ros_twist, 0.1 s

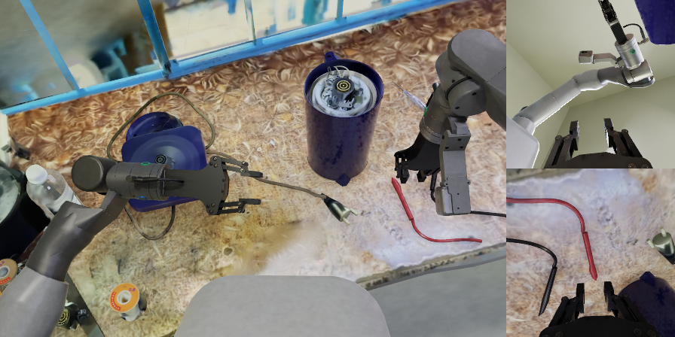R 482 -179 87, 3 10 -99, -16 98 10, 25. L 373 83 213, -7 -100 6, 87 -3 50, 33. Camera -4 -9 845, 54 13 -83, 9 -99 -9

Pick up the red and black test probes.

right_twist: {linear: {x: -0.003, y: 0.014, z: -0.008}, angular: {x: -0.14, y: 0.01, z: 0.24}}
right_gripper: {position: 0.024}
left_twist: {linear: {x: 0.007, y: -0.023, z: -0.030}, angular: {x: 0.01, y: -0.33, z: -0.21}}
left_gripper: {position: 0.033}
